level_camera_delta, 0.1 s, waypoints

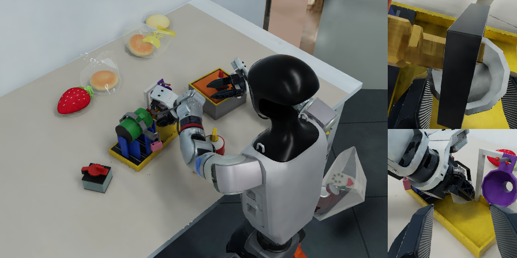R 55 950 1085, -97 7 -23, -23 2 97, 43. L -98 1036 1058, -55 74 40, 43 -17 89, 46. Camera 1089, 0 72 70, 100 0 0

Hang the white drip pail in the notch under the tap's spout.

R499499500500499499501 L494500495499498503490
